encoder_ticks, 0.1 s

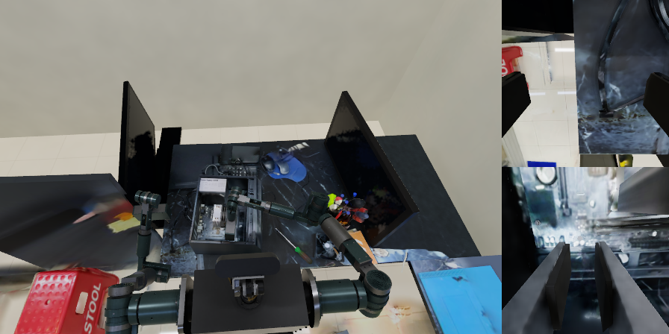R joints -24 106 15 -61 60 93 -10, 373 71 112, 2 7 -100, 99 -12 1, 16. L joints -110 -87 102 -116 -9 133 -17, 433 425 136, 3 -1 -100, 1 -100 1, 80. Camera -122 2 1393, 56 -3 -83, -6 -100 0
1780,3254,2221,1351,2730,3106,1930,16,794,1055,3207,730,1944,3556,1855,80

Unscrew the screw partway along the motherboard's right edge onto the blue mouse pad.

1768,3257,2212,1359,2723,3092,1927,16,794,1055,3207,730,1944,3556,1855,80
